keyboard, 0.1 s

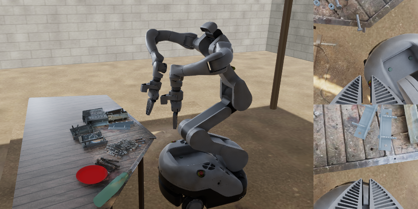R -62 765 1917, -24 97 -9, -33 0 94, 12. L 116 764 1690, 0 100 0, 19 0 98, 18. Base. Camera 854, 0 34 94, 100 0 0

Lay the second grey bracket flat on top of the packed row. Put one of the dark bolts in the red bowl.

R> x1 B 5 -1 0.0
